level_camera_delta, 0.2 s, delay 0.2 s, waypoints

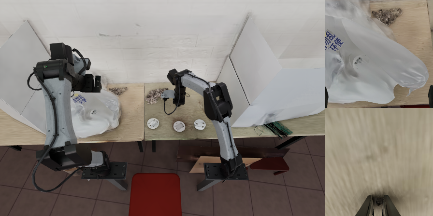R 119 854 575, 1 100 0, 11 0 99, 12. L -300 561 460, 0 87 49, 100 -1 1, 98. Camera 867, 2 84 54, 100 -3 0

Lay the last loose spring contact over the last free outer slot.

R500500500500500500488 L500500500
